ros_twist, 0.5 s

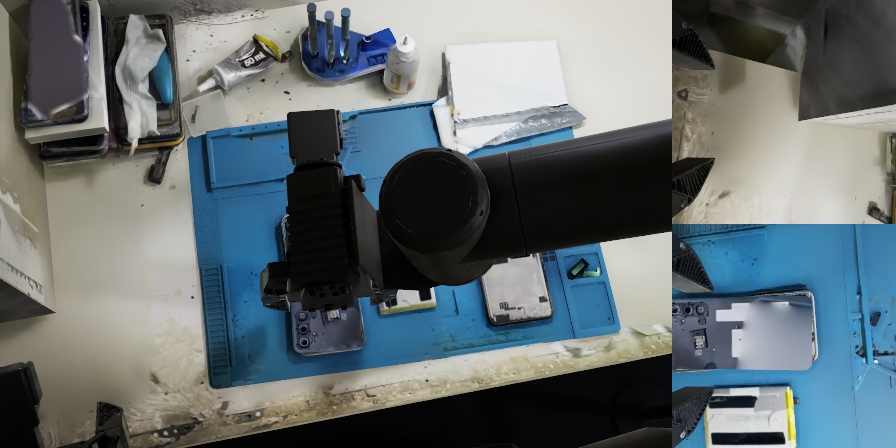R 317 -1 35, -1 0 -100, -11 -99 0, 84. L 237 285 56, 48 17 -86, 12 -98 -13, 80. Camera 151 29 852, 28 -5 -96, -19 -98 0

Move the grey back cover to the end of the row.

right_twist: {linear: {x: -0.002, y: 0.020, z: -0.010}, angular: {x: 0.01, y: 0.01, z: -0.01}}
right_gripper: {position: 0.085}
left_twist: {linear: {x: 0.000, y: 0.000, z: 0.000}, angular: {x: 0.00, y: 0.00, z: 0.00}}
left_gripper: {position: 0.079}
